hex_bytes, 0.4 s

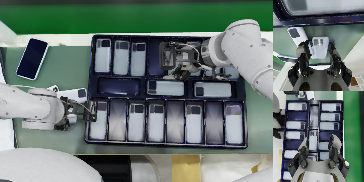R 70 731 222, -71 71 0, 0 0 100, 69. L -265 865 86, -1 100 5, -7 5 -100, 63. Camera 900, -3 98 19, 100 3 0

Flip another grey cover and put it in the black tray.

7FB7FC7FF8017FF7FF6F67FC7FC856800800800785
